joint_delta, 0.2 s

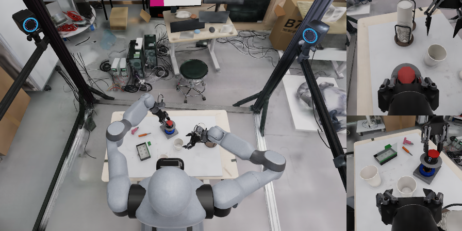R joints 6 31 -61 102 52 -28 -30, 466 -90 136, 22 61 -76, 94 -34 0, 89. L joints -19 -73 71 -39 -36 2 68, 616 16 124, -11 -49 -87, -98 21 1, 46. Camera -157 -11 1459, 54 0 -84, -1 -100 0

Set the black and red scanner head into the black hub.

R500500500500500500500501 L506498501505501496496454
